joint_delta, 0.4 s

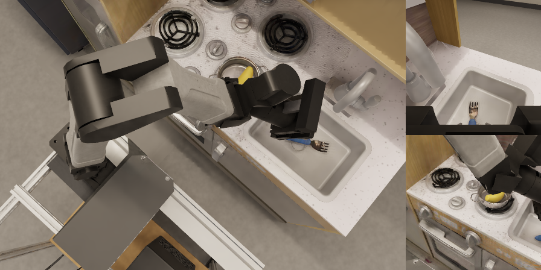R joints -31 112 50 30 27 16, 362 -295 126, 42 -78 -47, -88 -47 -1, 33. Camera 96 -237 884, 14 13 -98, 67 -74 0

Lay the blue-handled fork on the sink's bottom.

R500488500473503494501
